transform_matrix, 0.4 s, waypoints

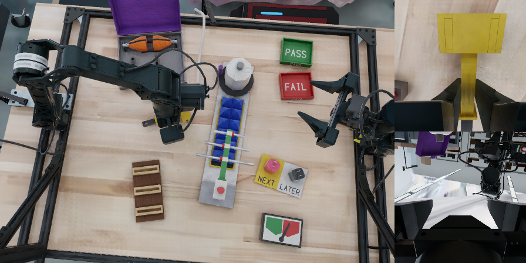R 56 -224 193, 32 95 3, -94 32 -8, 80. L 28 133 39, 0 0 -100, -94 -34 0, 14. Camera -258 27 964, 26 2 -97, 8 -100 0
right matrix: 0.084 -0.943 0.322 0.056 0.007 0.323 0.946 -0.224 -0.996 -0.077 0.034 0.193; gripper: 0.080
left matrix: 0.344 -0.939 0.004 0.028 -0.939 -0.344 0.001 0.133 0.001 -0.004 -1.000 0.039; gripper: 0.014

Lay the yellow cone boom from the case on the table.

right matrix: 0.084 -0.943 0.321 0.056 0.007 0.323 0.947 -0.224 -0.996 -0.077 0.034 0.193
left matrix: 0.347 -0.938 0.001 0.026 -0.938 -0.347 0.000 0.134 0.000 -0.001 -1.000 0.033; gripper: 0.000
